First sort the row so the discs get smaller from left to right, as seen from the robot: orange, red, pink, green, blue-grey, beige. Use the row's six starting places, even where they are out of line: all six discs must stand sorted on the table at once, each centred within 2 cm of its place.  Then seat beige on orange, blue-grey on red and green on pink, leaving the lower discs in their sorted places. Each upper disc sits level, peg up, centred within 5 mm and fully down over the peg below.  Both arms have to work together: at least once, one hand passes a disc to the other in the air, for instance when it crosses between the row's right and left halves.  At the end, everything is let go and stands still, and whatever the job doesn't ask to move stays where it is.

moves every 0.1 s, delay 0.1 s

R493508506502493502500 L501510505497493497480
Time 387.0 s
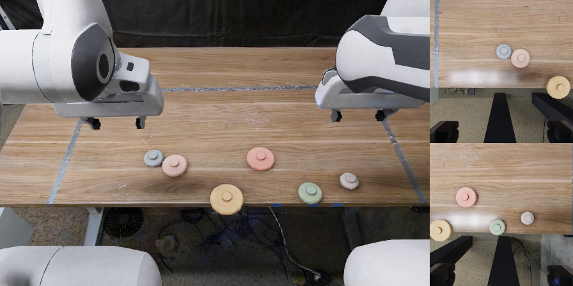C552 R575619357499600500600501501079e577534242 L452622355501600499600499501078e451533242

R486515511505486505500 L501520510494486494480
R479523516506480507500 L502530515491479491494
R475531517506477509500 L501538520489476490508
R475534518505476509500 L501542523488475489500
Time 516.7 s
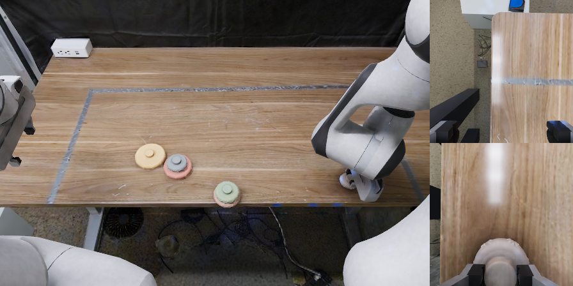C552 R600693366500600500499500600026e581543323 L392644359500600500499500600077e434529268

R500499499500500500475
R500499499500500500475
R500489499
R500479499
R497461500
R491444500
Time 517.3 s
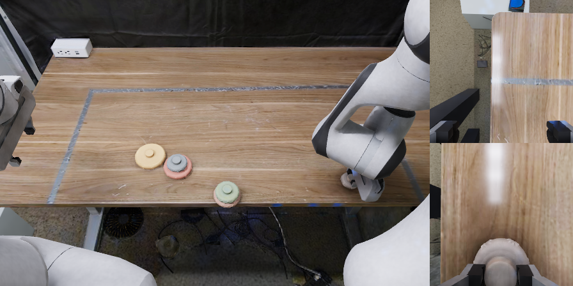C552 R601691366502600500498500600026e579541320 L392644359500600500499500600077e434529268

R474444500
R457450499500502503490
R450462496500501504490
R448477496499501503490
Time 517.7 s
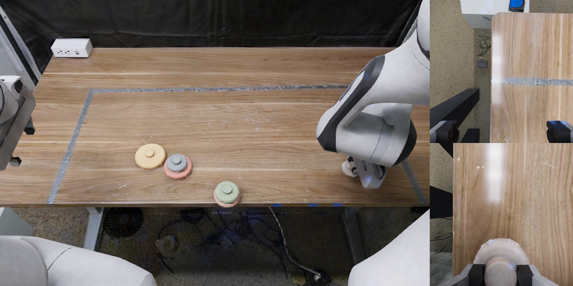C552 R594678369502600501499499600026e575535310 L392644359500600500499500600077e434529268

R451486497
R453492499
R452494500
R450494502
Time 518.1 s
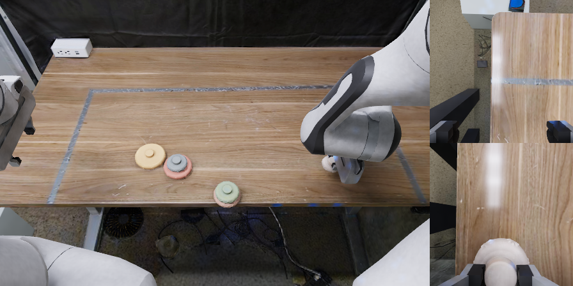C552 R581676370500600501499499600026e573533305 L392644359500600500499500600077e434529268

R452494503
R452494506
R452494507
R453495508
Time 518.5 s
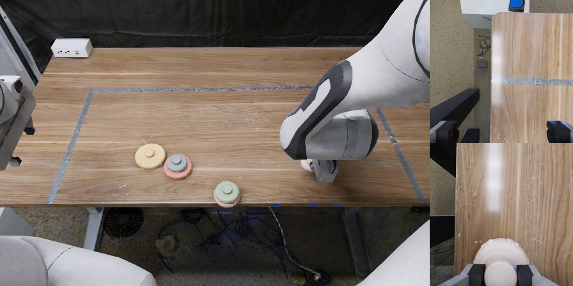C552 R565676371499600501499498600026e569533305 L392644359500600500499500600077e434529268

R453497508
R453498509
R454500509
R454502510498501498490
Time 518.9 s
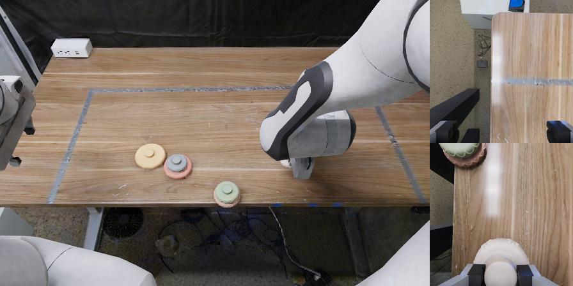C552 R550674372498600502499498600026e565533304 L392644359500600500499500600077e434529268

R453503511498501497490
R454504511498501497490
R453504511498501497490
R453504511498501497490
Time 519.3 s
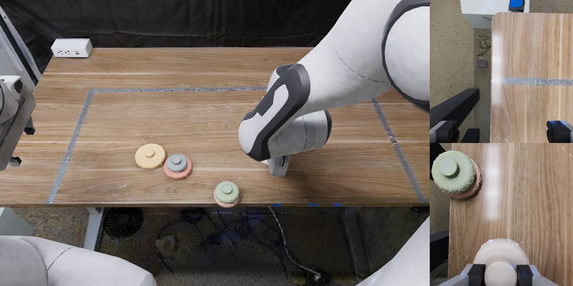C552 R538674374498600502499498600026e561534305 L392644359500600500499500600077e434529268

R454503511498501497490
R453503512498501497490
R453503512499500497490
R454502512499500497490
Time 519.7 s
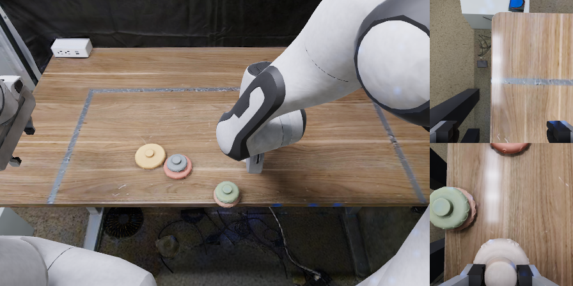C552 R522674377497600501499499600026e555537308 L392644359500600500499500600077e434529268

R453503512499501497490
R453502512499501497490
R453502513499501497490
R453502513499501497490
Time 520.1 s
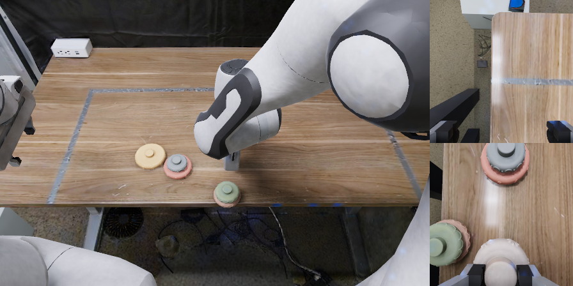C552 R509674378497600501499499600026e550540310 L392644359500600500499500600077e434529268

R452502513499501496490
R453502513499501496490
R452502513500501496490
R452502514500501497490
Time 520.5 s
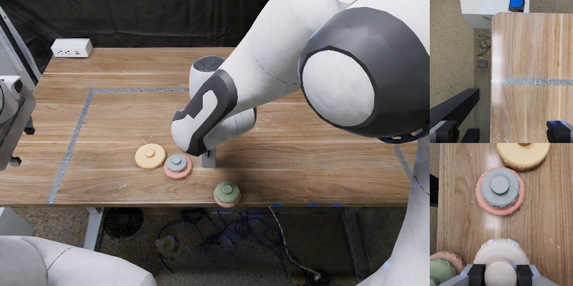C552 R493674381497600500499500600026e544544312 L392644359500600500499500600077e434529268

R453502514500501497490
R452502514500501496490
R452501514500501496490
R452501514500501496490
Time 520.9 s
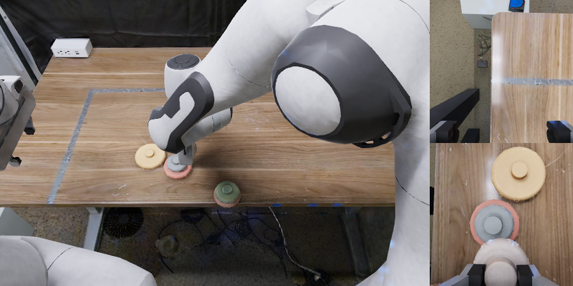C552 R481675383497600500499500600026e539548314 L392644359500600500499500600077e434529268

R452505514501501496490
R453509515501501496490
R456512514501501496490
R467510513501501496490
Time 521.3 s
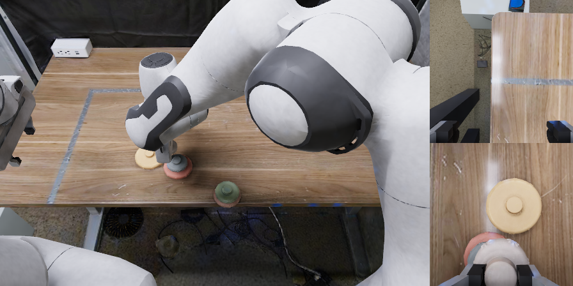C552 R465676385497600499499501600026e532555317 L392644359500600500499500600077e434529268

R474512512501501496490
R480511511501501496490
R482510510501501496490
R484509509501501496490
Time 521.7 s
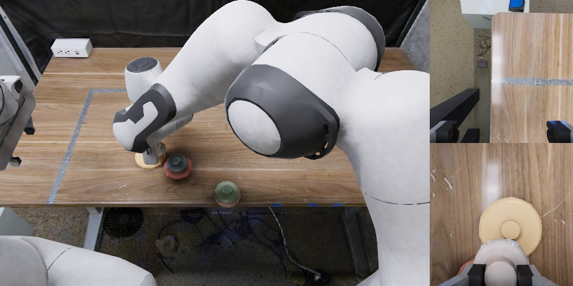C552 R459681386497600499499501600026e528561319 L392644359500600500499500600077e434529268

R485507509502501496490
R487505508502501496490
R489503507502501496490
R490502507502501496490
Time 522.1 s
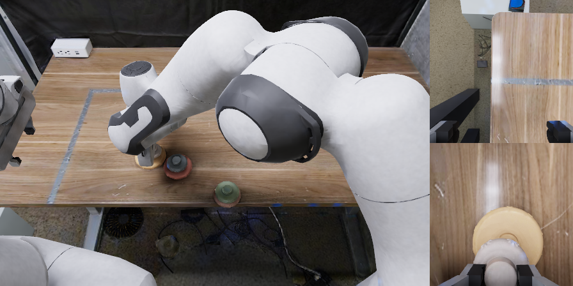C552 R455684387497600499499501600026e525564321 L392644359500600500499500600077e434529268

R491502507502501496490
R491502507501501496490
R493500506501501496490
R495499506501501496490
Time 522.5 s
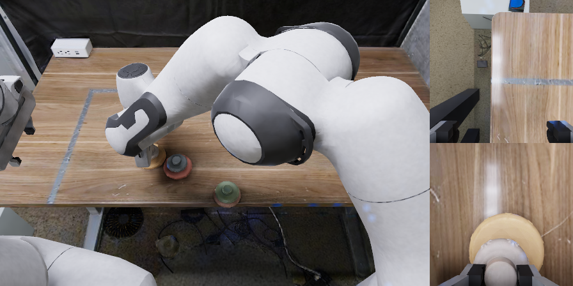C552 R453685387497600499498501600026e524566321 L392644359500600500499500600077e434529268

R497497506502501496490
R498496505502501496490
R499496505502501496490
R499496505502501496490
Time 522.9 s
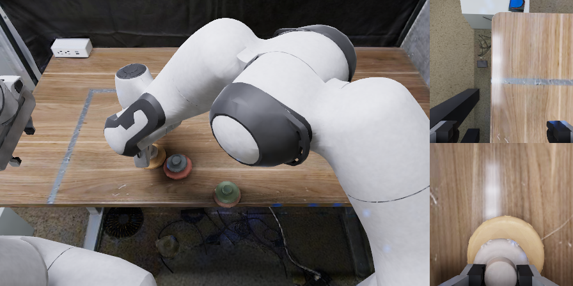C552 R453686388497600499499501600026e524567321 L392644359500600500499500600077e434529268

R498496504501501497490
R499498503
R500500503
R501501502
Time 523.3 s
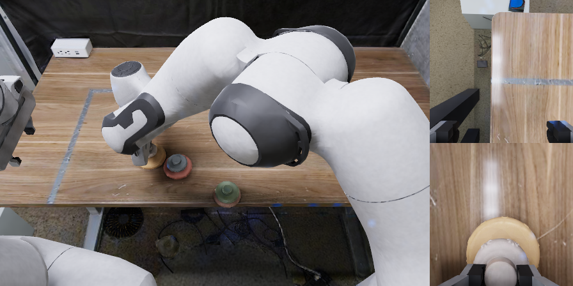C552 R452685389500600499499501600026e523568321 L392644359500600500499500600077e434529268

R501501501
hold
hold
hold
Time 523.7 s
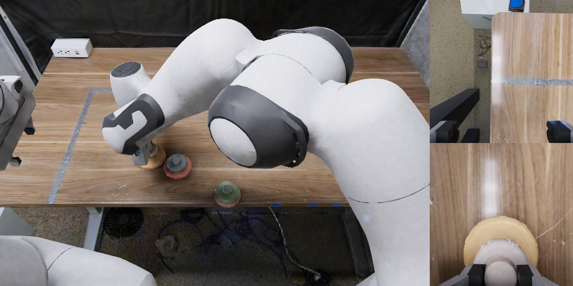C552 R452685389500600500499500600026e523568321 L392644359500600500499500600077e434529268

hold
R498499501
R496498502
R496499502
R497501501
R498503501500503500490
R499505500500506500490
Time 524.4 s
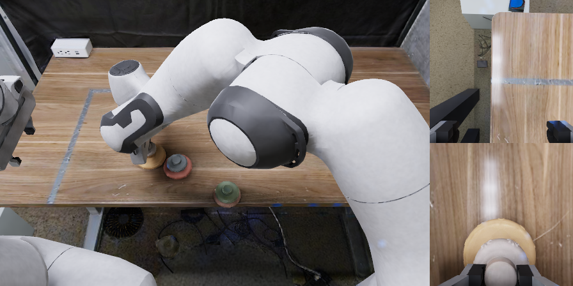C552 R451684389500600500500500600026e523568321 L392644359500600500499500600077e434529268

R499506500500509500490
R499506500500511500490
R499505500500513501490
R499505500500513501490
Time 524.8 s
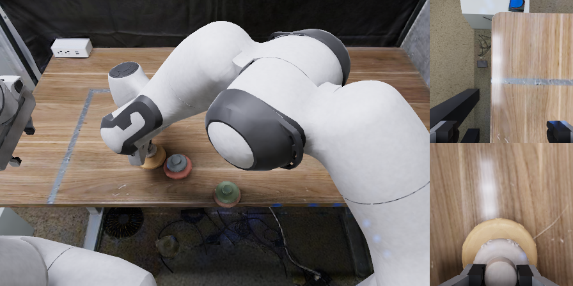C552 R452686389502600500510500599026e522569321 L392644359500600500499500600077e434529268

R499506499500514502490
R499506499500514502490
R499507499499514503490
R499508498499514503490
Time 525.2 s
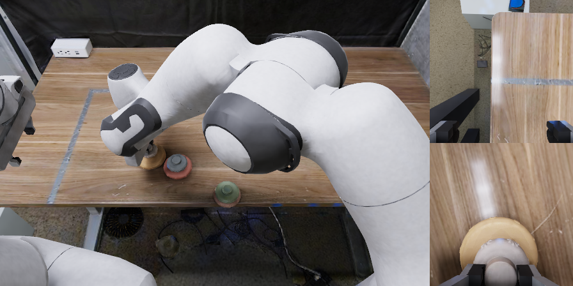C552 R452686389503600501523499597026e521569321 L392644359500600500499500600077e434529268

R498509498499515503490
R499510498499515503490
R499511498500515503490
R499512498500515503490
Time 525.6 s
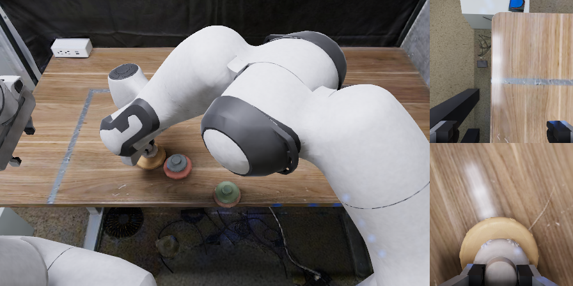C552 R452686389502600500535499594026e521570320 L392644359500600500499500600077e434529268

R498511499500511502490
R498511499499507503490
R499510500499504503490
R498507501500502503490
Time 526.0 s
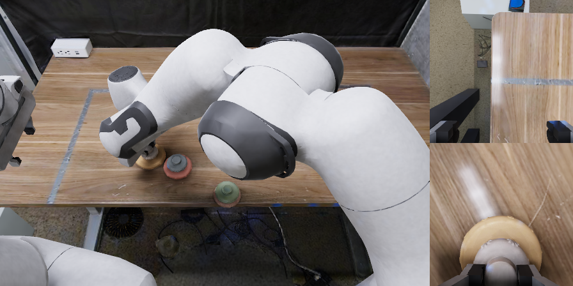C552 R452688389503600500543498590026e520570319 L392644359500600500499500600077e434529268

R498505501500502503490
R498505501500502503490
R498505501500501503490
R498505501
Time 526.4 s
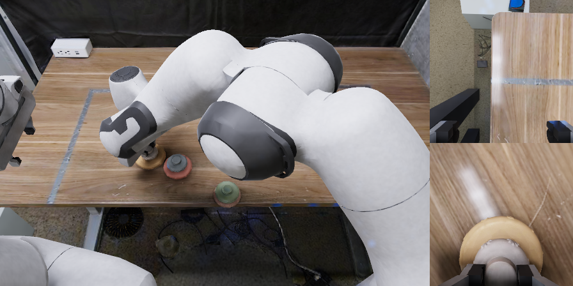C552 R452688389502600500545499589026e520570319 L392644359500600500499500600077e434529268

R499505500
R499505500
R499505500
R500501500
R500497500
R502497499
R503497498
R505497497
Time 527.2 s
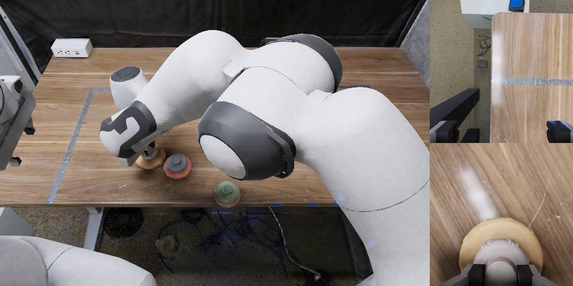C552 R452688389501600500546500589026e520570319 L392644359500600500499500600077e434529268

R507497495
R507497495
R507497495
R507498495
R507500495
R507501495
R507502495
R507502495
R507502495
R507502495
R507502495
R507502495
R507502495
R507502495
R507502495
R504500497
R501498499
R500497500
R501497499
R503497498
R504497497
R506497496
R506497496
R506497496
R506498496
R506500496
R506501496
R506502496
R506502496
R506502496
R506502496
R506502496
R506502496
R506502496
R506502496
R506502496
R503500498
R500497500
R501497499
R503497498
R504497497
R506497496
R506497496
R506497496
R506498496
R506500496
R506501496
R506502496
R506502496
R506502496
R506502496
R506502496
R506502496
R506502496
R506502496
R506502496
R503501498
R500500499
R500500499500499500519
R500500499500499500519
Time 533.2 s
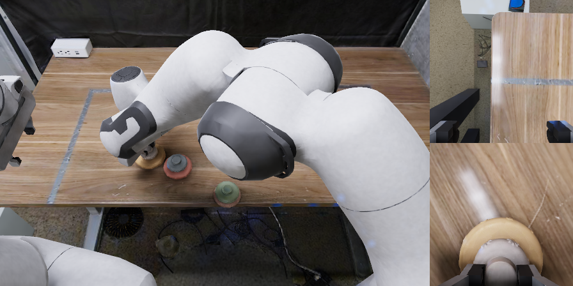C552 R452688389501600500546499589026e520570319 L392644359500600500499500600077e434529268

R500500499500499500518
hold
hold
hold
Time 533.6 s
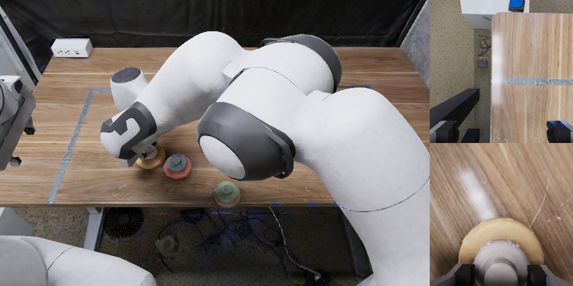C552 R452689389501600501546499589045e520571319 L392644359500600500499500600077e434529268

hold
hold
R500490500499499500534
R500482500499499500534
R501470499499499500522
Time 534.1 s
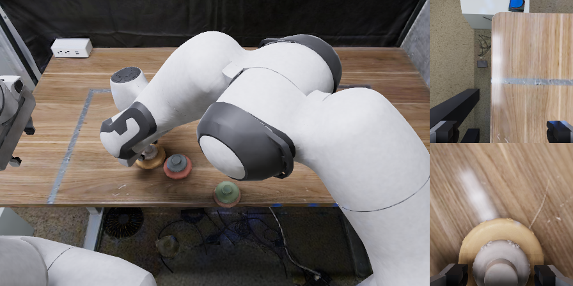C552 R451688390500600501546499589077e520570319 L392644359500600500499500600077e434529268

R503461498
R511448494499495499500
R518438491499490499500
R533443485499488498500
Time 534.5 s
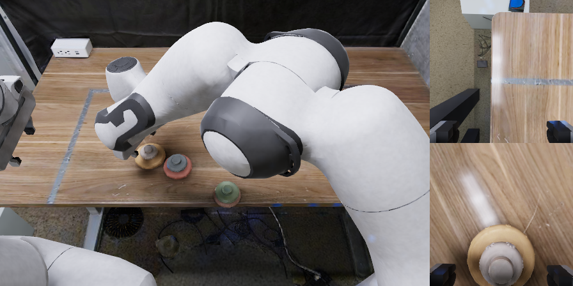C552 R449678391498600502543499590078e522565318 L392644359500600500499500600077e434529268

R545451479498487498500
R550464476498489497500
R554472473498488497500
R554475471499488498500
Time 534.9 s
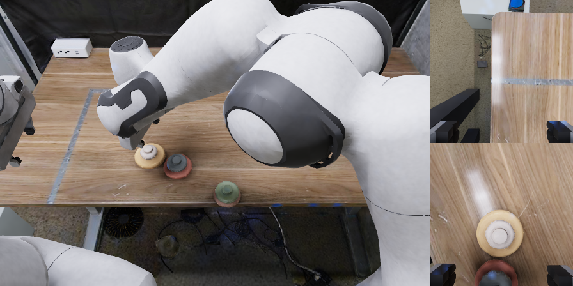C552 R458667388499600501532500595078e529555314 L392644359500600500499500600077e434529268

R549478472499489499500
R549476472500489499500
R550475472500488500500
R548476474501488500500
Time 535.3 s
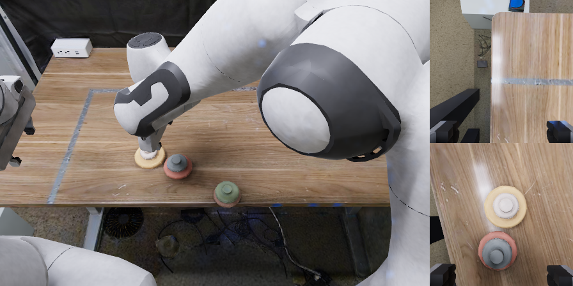C552 R468663383500600500524500597078e536547310 L392644359500600500499500600077e434529268

R549475473501488500500
R549476473501488500500
R547477474501489500500
R537482478501492500500
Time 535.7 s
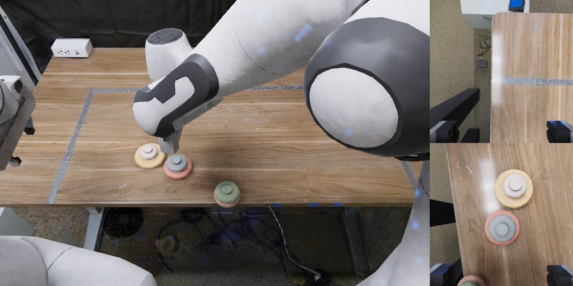C552 R481657377500600499512501599078e545539305 L392644359500600500499500600077e434529268

R532484480501493500500
R528486482501493500500
R526488483501493499500
R525489485501494499500
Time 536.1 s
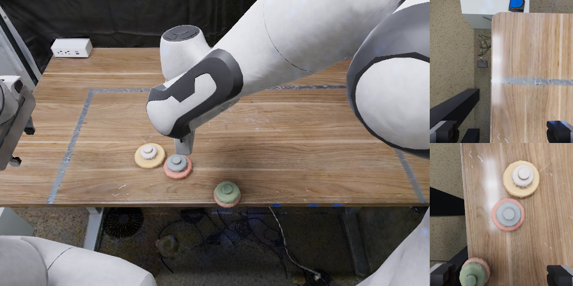C552 R487654374499600499507501600078e551536301 L392644359500600500499500600077e434529268

R523489486501495499500
R521490487501495500500
R520490487501496500500
R520490488501496500500
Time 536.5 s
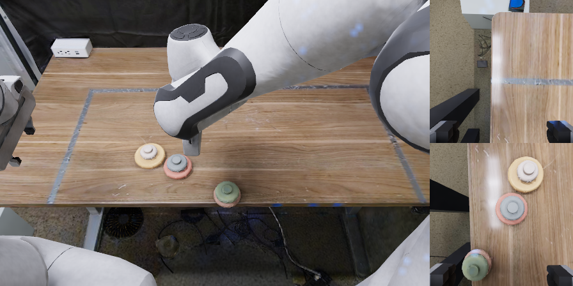C552 R490652373500600499503501600078e554534299 L392644359500600500499500600077e434529268

R520490488501496499500
R518491489501496499500
R515493490501497499500
R513494490
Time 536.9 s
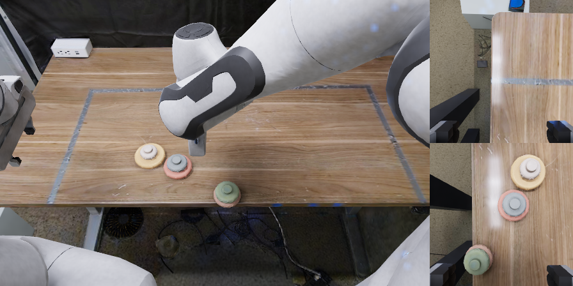C552 R493651372499600499501501600078e556533298 L392644359500600500499500600077e434529268

R512495491
R511495492
R511495492
R510495493
